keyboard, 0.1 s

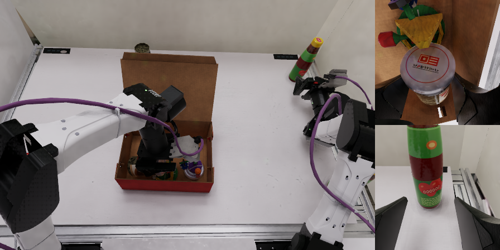R 472 634 585, -1 -14 99, 100 1 1, 71. L -76 629 237, 17 96 -22, -11 -20 -97, 60. Camera 702, 3 86 51, 100 -4 0

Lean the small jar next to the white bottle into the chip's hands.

L> f2 x41
